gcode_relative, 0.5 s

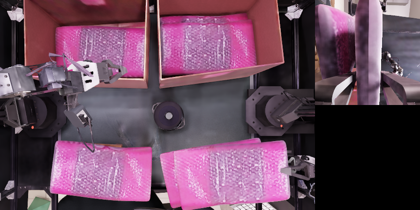R -188 -404 214, -12 99 -2, -3 1 100, 32. L 105 102 366, 20 -66 -72, 0 -74 67, 53. Camera 8 -2 921, 2 0 -100, -1 -100 0

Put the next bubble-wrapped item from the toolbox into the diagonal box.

T1 G91 G1 X-0.2 Y0.2 Z9.4 A0.1 B-0.3 C0.0 S0.0
T2 G91 G1 X-11.3 Y9.9 Z-3.7 A0.8 B-0.8 C0.8 S53.6
